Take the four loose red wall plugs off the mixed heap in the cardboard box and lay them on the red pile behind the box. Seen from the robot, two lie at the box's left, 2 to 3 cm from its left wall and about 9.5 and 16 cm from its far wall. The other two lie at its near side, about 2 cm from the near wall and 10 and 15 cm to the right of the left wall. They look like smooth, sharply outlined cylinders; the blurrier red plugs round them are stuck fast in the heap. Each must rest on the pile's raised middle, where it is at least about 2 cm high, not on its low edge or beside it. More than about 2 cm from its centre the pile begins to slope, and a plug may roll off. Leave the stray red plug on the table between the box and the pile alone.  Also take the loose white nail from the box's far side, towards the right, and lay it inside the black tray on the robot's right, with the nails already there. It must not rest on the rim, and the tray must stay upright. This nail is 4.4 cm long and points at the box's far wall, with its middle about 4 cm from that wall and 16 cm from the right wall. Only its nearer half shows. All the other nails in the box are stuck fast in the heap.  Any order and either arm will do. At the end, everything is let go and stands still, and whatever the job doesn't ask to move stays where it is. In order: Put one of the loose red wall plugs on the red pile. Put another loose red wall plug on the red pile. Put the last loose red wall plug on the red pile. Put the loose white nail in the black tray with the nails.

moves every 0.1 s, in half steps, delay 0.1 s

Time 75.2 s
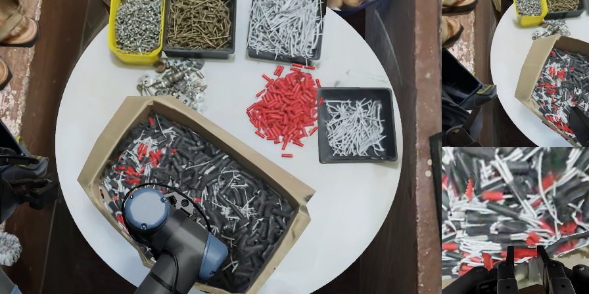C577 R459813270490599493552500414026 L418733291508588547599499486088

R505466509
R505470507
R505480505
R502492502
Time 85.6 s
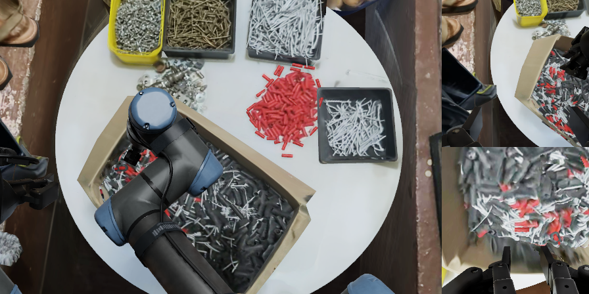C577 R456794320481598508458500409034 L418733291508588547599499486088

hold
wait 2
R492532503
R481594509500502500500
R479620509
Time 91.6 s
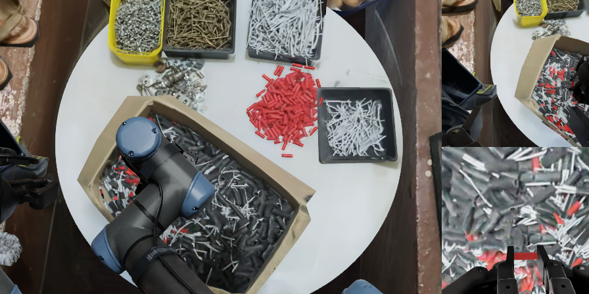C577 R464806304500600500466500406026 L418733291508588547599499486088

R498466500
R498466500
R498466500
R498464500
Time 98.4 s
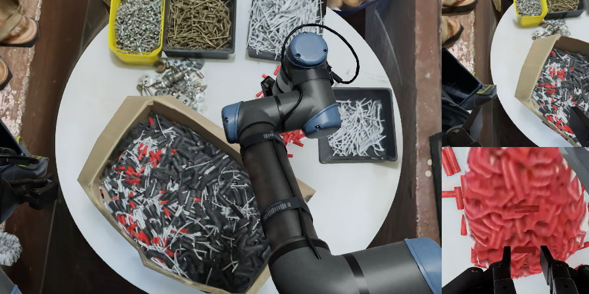C577 R534825346493599492574499432033 L418733291508588547599499486088

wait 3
R496476503500504502500
R487418508501518504500
R477340510499534506500
R472278502497548509500
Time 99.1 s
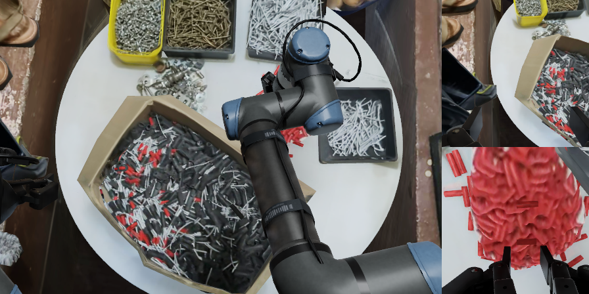C577 R533817347491599492569500428033 L418733291508588547599499486088

R474260488496550511500
R480284475496544511500
R488350476497530509500
R496428484499514504500
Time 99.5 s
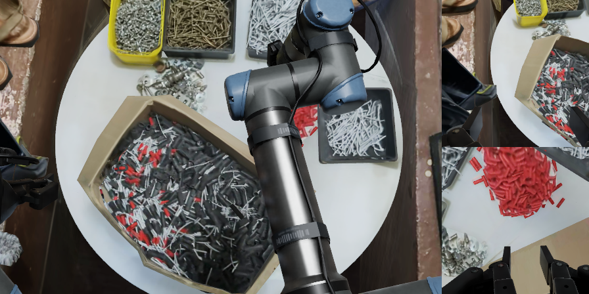C577 R528777345483598493546502411033 L418733291508588547599499486088

R499482496
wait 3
R492502499
R467510499500506500500
R435522496500512500500
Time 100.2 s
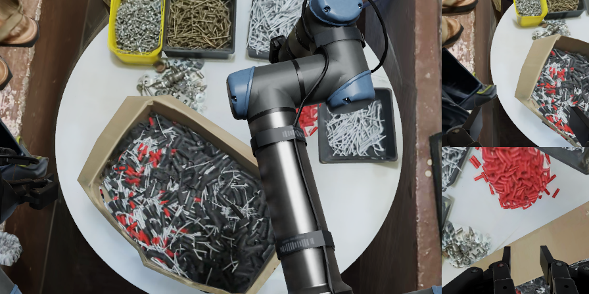C577 R527772344481598494542502409033 L418733291508588547599499486088

R399532489502518500500
R371540480502520502500
R349546469502524502500
R338550458501528504500
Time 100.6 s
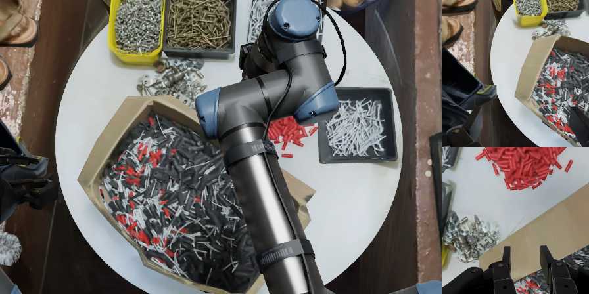C577 R509778342480598497532503405033 L418733291508588547599499486088

R329552444499530506500
R329554431499530508500
R335552418497530509500
R347548413497528509500
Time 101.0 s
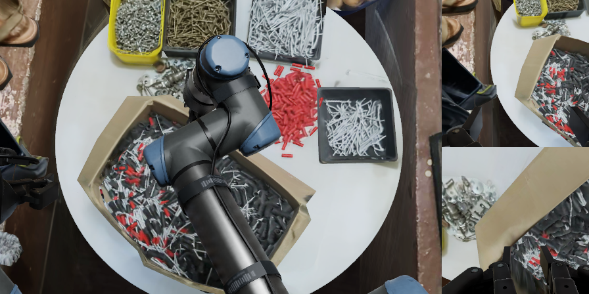C577 R478788332476597500514504401033 L418733291508588547599499486088

R365542410495526509500
R384538415495522509500
R407530423495520507500
R432522440495514507500
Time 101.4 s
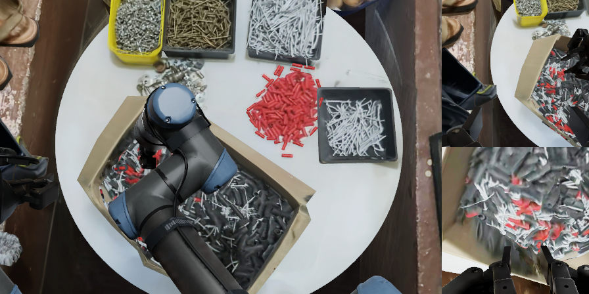C577 R455795316471596502498502400033 L418733291508588547599499486088

R459514460497510505500
R483506482
R495502495
hold
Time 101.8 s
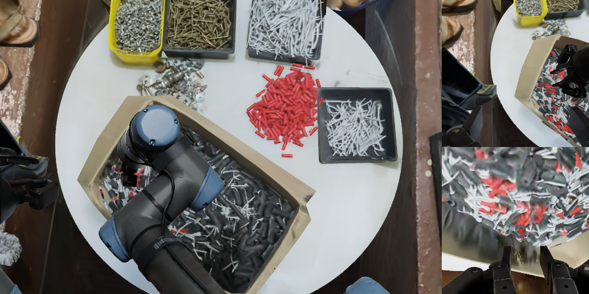C577 R447798310469595502492500400033 L418733291508588547599499486088

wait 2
R492524501
R476570502
R472592500
R481564497
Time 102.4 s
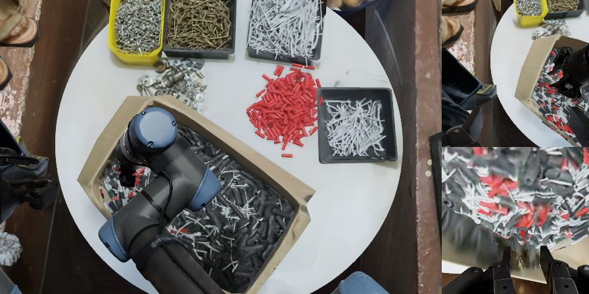C577 R444807310469595502492500400033 L418733291508588547599499486088

R496522499
R500504498
hold
R500504498
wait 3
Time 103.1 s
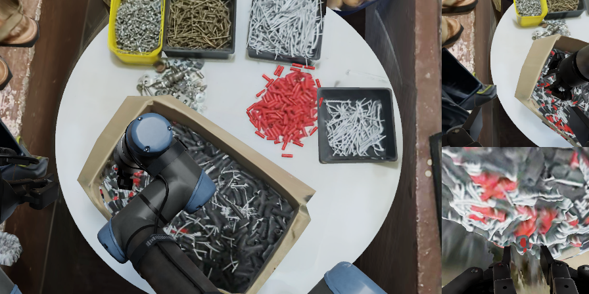C577 R444809310469595502492500400033 L418733291508588547599499486088

hold
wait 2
R496512501500502500487
R492522501500502500487
R490532502500502500487
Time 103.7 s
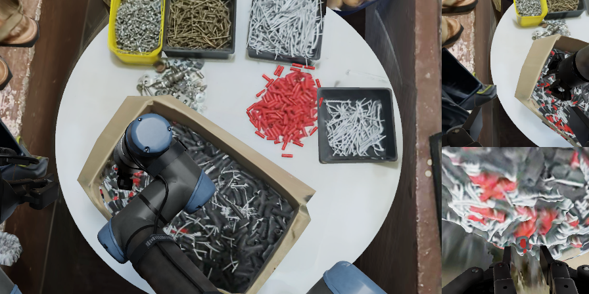C577 R443811310469595502492500400026 L418733291508588547599499486088

R490530502
R494520501
R494514501
R496512501
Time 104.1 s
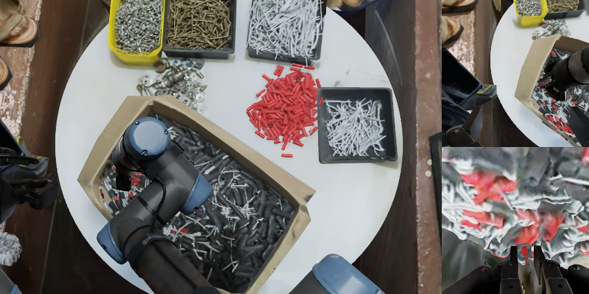C577 R442815310469595502491500400019 L418733291508588547599499486088

R496510501
R500504500
R500502498
hold
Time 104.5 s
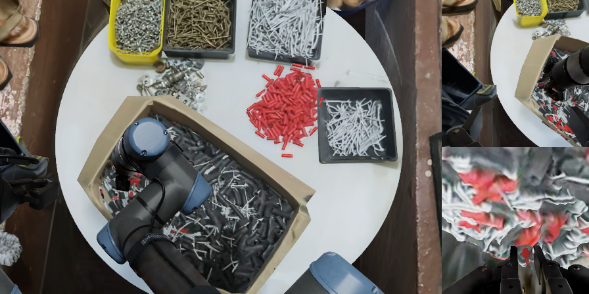C577 R441817310469595503491500400019 L418733291508588547599499486088

R500502498500500498481
R500502500500500498481
R502502500500500500482
R502502502500500500494
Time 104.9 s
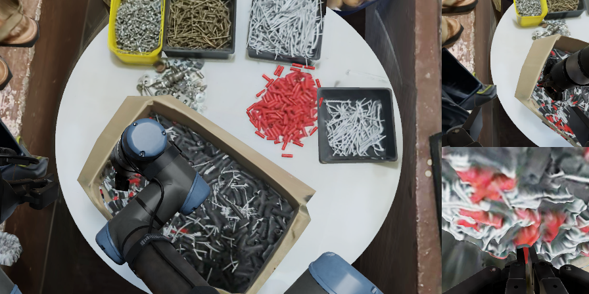C577 R441817310469595503491500400006 L418733291508588547599499486088

R502500500500500500494
R502500500500500498494
hold
hold
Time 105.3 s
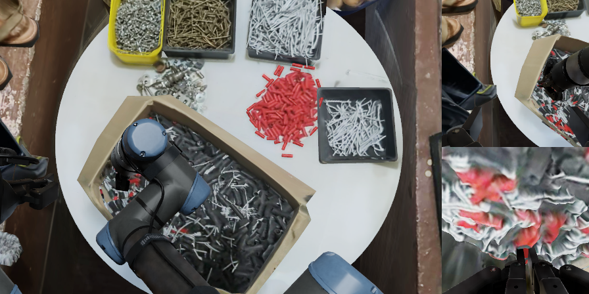C577 R441817310469595503491500400006 L418733291508588547599499486088

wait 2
R504488501
R508476501
R510466500
R510462500
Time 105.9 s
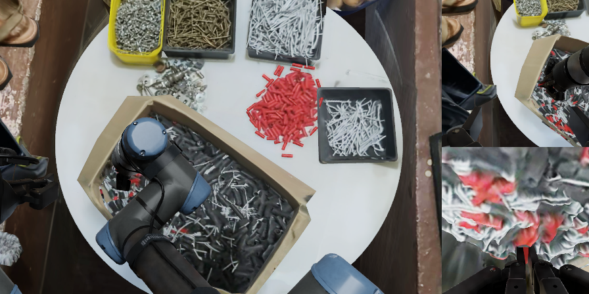C577 R442815310470595502491500400006 L418733291508588547599499486088

R508464501
R508464501
R506468501
R508466501
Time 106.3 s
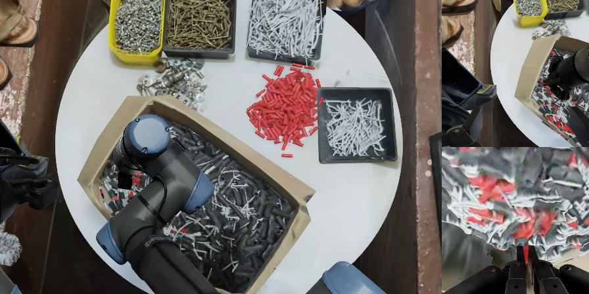C577 R444809310470595502491500400006 L418733291508588547599499486088

R508466501
R510462500
R508464501
R508462501
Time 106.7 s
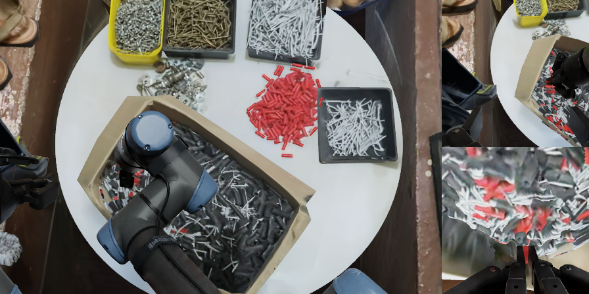C577 R446804309470595502491500400006 L418733291508588547599499486088

R508464501
R508466501
R504478501
R500488502
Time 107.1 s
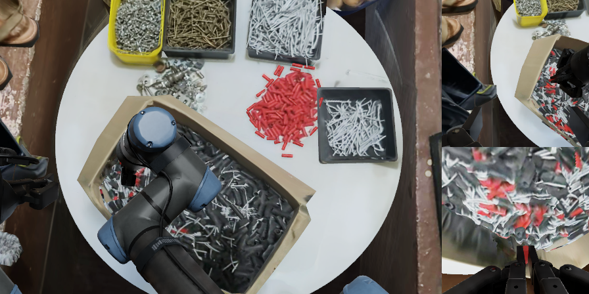C577 R447799309470595502491500400006 L418733291508588547599499486088

R498496500
R500496500
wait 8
R503498506
R515494520502496500494
R534486539502490498494
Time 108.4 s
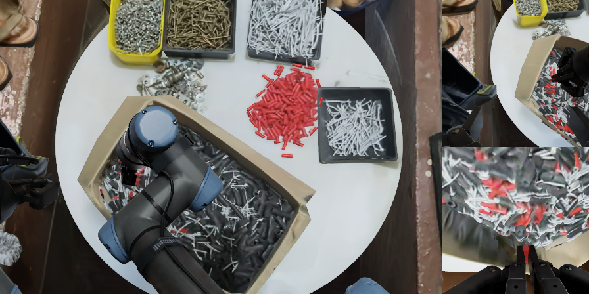C577 R448797310470595503491500400006 L418733291508588547599499486088

R558482560503486495494
R576476575503484491494
R596472584505480491494
R613466590505476491494
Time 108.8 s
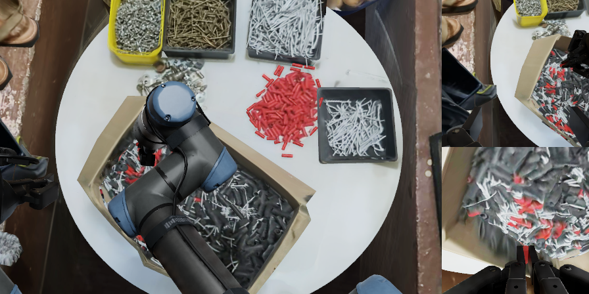C577 R459793321472596502500502400006 L418733291508588547599499486088

R632462591503474491494
R643458587503474491494
R652456580501474492494
R657456571501474494494
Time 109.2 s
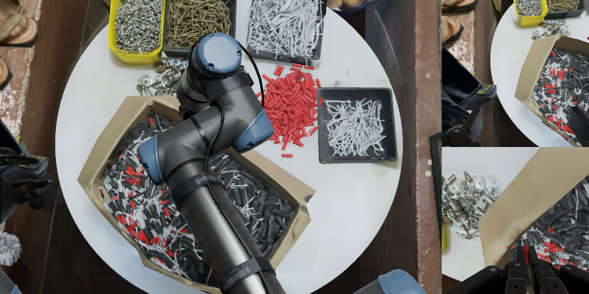C577 R482786337477597500516504401006 L418733291508588547599499486088

R657454561499474494494
R653458547499474496494
R643460534497476496494
R627466525498480498494
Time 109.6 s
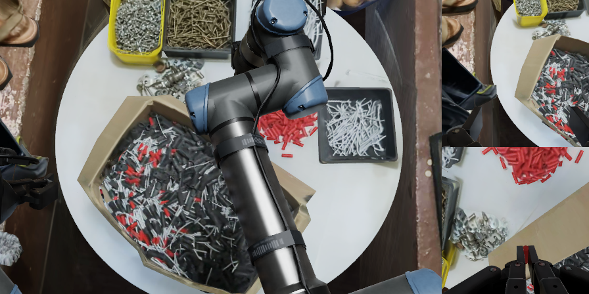C577 R511777347480598497532503405006 L418733291508588547599499486088

R606472518498484498494
R580480510500488500494
R550488506500492500494
R521496503
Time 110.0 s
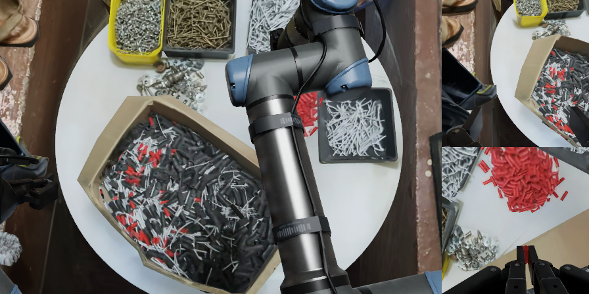C577 R529772350481598494541503409006 L418733291508588547599499486088

R504500501
R500504500
R500504500
hold
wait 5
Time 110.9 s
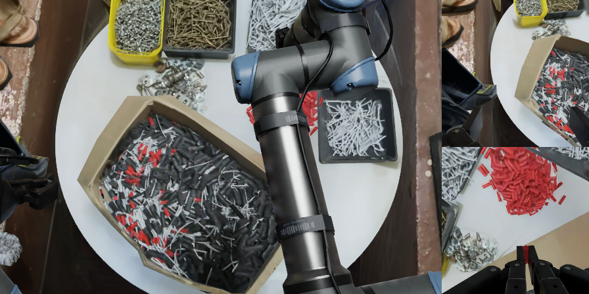C577 R530772350481598494542503409006 L418733291508588547599499486088

hold
R501532508500494498494
R509608521503476493494
R518700527504456489494
R527754520506444487494
R529744504502446488494
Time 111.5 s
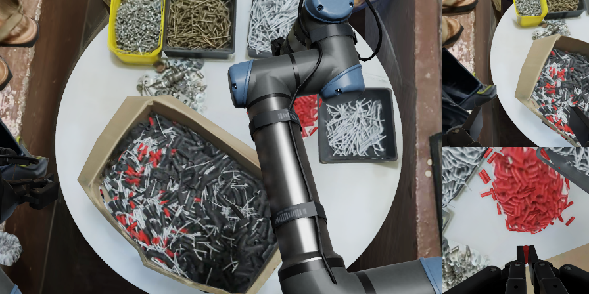C577 R533795353487599493557502418006 L418733291508588547599499486088

R523674492501460492494
R511582492499480496494
R502520498
hold
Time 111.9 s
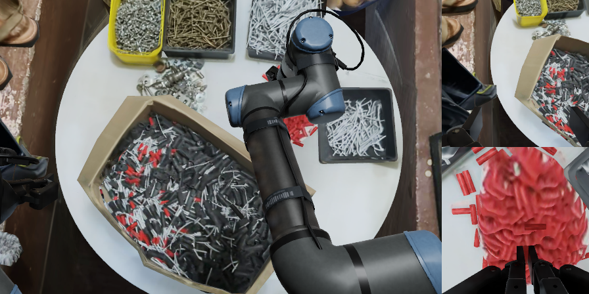C577 R536823353493599492574500433006 L418733291508588547599499486088

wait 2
R500504500
R500510500
R500512500
R500512500
R500510500
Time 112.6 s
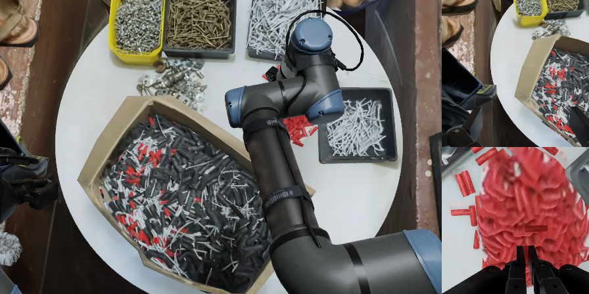C577 R536824353493599492574500433007 L418733291508588547599499486088

R500510500
R500508500
R500506500500500500514
R500504500500500500510
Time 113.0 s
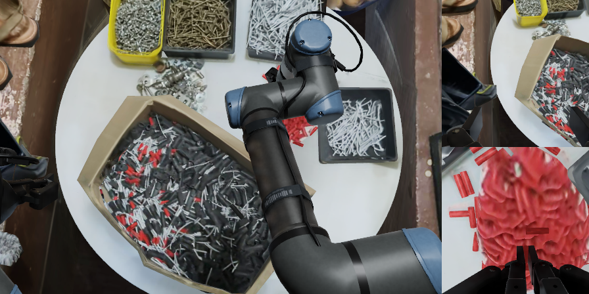C577 R536825353493599492574500433007 L418733291508588547599499486088

R500502498500500500510
hold
R500490498
R500476500
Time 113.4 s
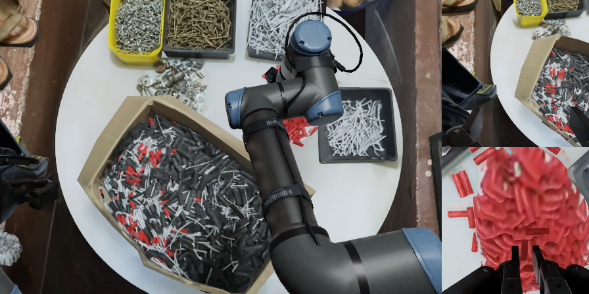C577 R536826353493599492574499433016 L418733291508588547599499486088

R500476500
R500484502
R500494502
R500496502
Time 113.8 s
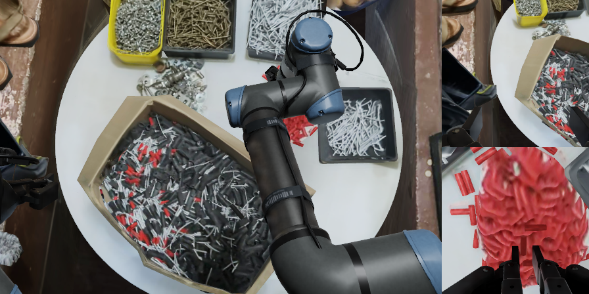C577 R536823353493599491574499433016 L418733291508588547599499486088

hold
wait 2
R498478502500504500500
R490424504498512502500
R482352503497520505500
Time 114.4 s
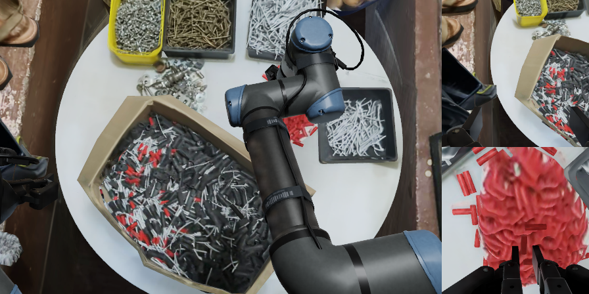C577 R536821353493599491573499432016 L418733291508588547599499486088

R477298494495528507500
R479282479495530507500
R481304469495526507500
R487364472497518505500
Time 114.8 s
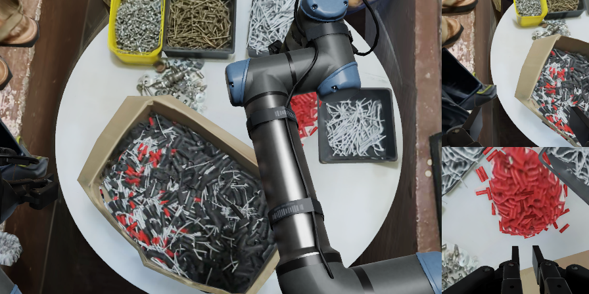C577 R533787351488599490561500421016 L418733291508588547599499486088

R494436485498508502500
R497486494
hold
hold
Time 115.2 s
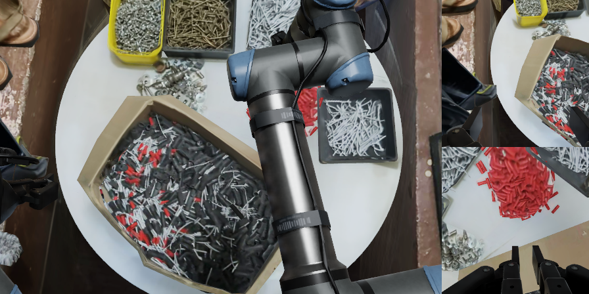C577 R531774349486598490556500417016 L418733291508588547599499486088

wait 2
R481504495
R434518480
R365538454
R306558421502500498500
R271570384
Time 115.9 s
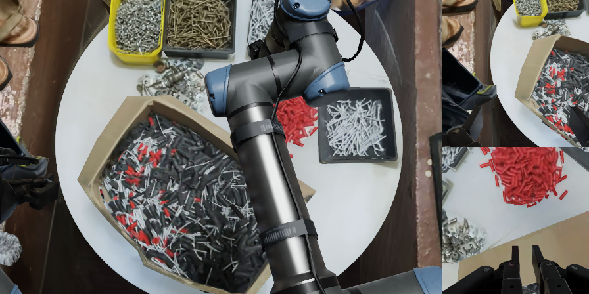C577 R516779343486598490556500417016 L418733291508588547599499486088

R264580347
R273586315
R300586294
R338580292
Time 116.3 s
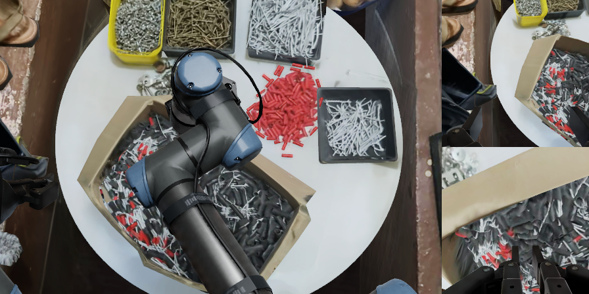C577 R475793315487599491557500418016 L418733291508588547599499486088

R381568310498500502500
R420554349
R456534402
R481516456
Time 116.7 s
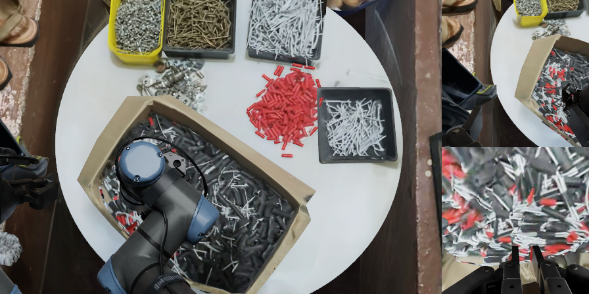C577 R454805283486598490557500418016 L418733291508588547599499486088

R496504490
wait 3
R495510495
R490520489
R485528484
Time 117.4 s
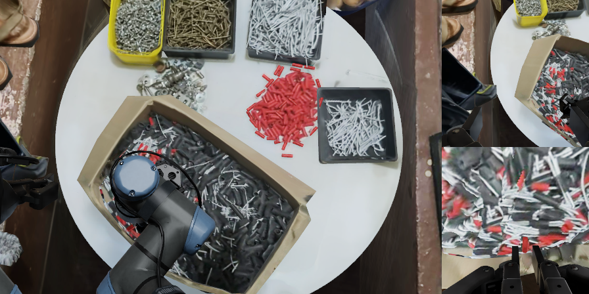C577 R452807279486598490557500418016 L418733291508588547599499486088

R490522489
R495524493
R497528496
R497536494
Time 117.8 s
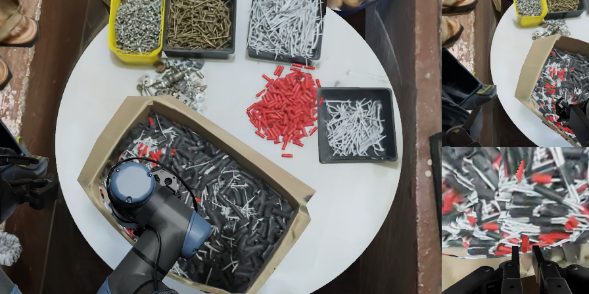C577 R450811278486598490557500418016 L418733291508588547599499486088

R495536495
R497524496
R498516498
R500512498
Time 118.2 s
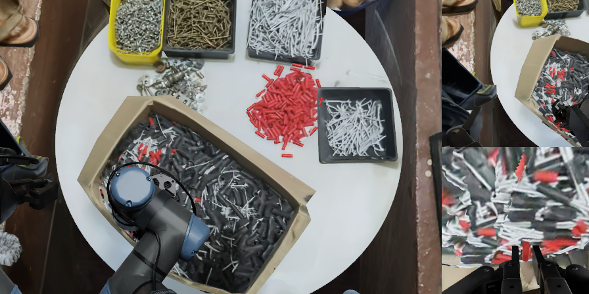C577 R449816277486598490557500418016 L418733291508588547599499486088

R500512498
R502508498
R502504500
R502504500
